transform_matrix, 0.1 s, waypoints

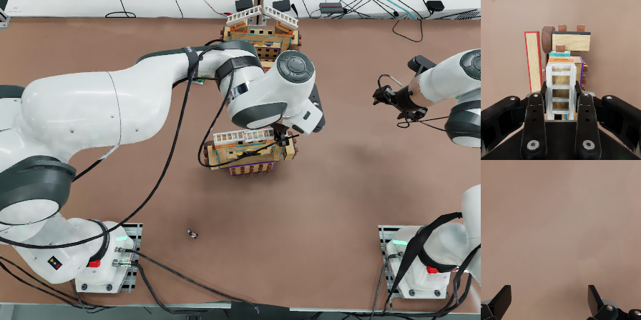R 419 -410 201, 25 5 -97, -49 -86 -17, 88. L 307 -40 263, 8 -2 -100, -98 -17 -8, 32. Camera -49 58 1044, 33 1 -95, 1 -100 -1
right matrix: 0.836 -0.488 0.252 0.419 -0.514 -0.856 0.047 -0.410 0.193 -0.169 -0.967 0.201; gripper: 0.088
left matrix: 0.169 -0.982 0.082 0.307 -0.985 -0.171 -0.018 -0.040 0.031 -0.078 -0.996 0.263; gripper: 0.032

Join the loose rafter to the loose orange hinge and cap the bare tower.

right matrix: 0.835 -0.489 0.254 0.419 -0.514 -0.856 0.043 -0.410 0.196 -0.167 -0.966 0.201
left matrix: 0.179 -0.980 0.089 0.315 -0.984 -0.180 -0.010 -0.044 0.026 -0.086 -0.996 0.260; gripper: 0.000
